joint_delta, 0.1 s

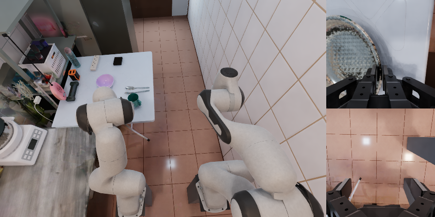R joints 0 -42 0 -150 0 110 44, 337 -251 325, 3 1 -100, -100 -1 -4, 85. L joints -10 27 24 -130 -89 165 141, 534 443 39, 43 0 -90, -90 0 -43, 8. Camera -140 31 1148, 53 -1 -85, -6 -100 -2

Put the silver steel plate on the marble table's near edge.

L486444523462574505444492
